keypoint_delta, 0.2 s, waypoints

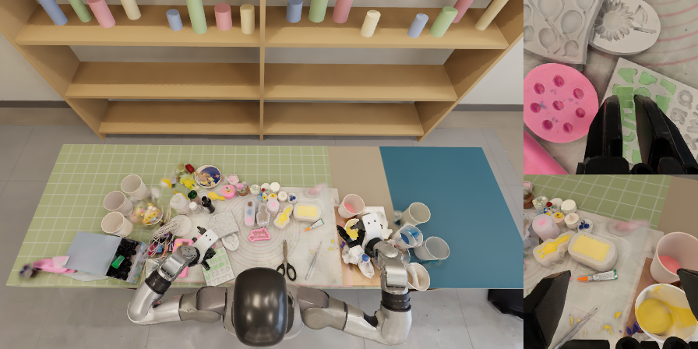R 288 814 239, -30 61 73, 94 5 34, 81. L -169 969 178, 40 88 25, 68 -10 -73, 11. Camera 1024, 1 89 45, 100 -1 0

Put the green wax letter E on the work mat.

R500500500 L518514510519486500536488486
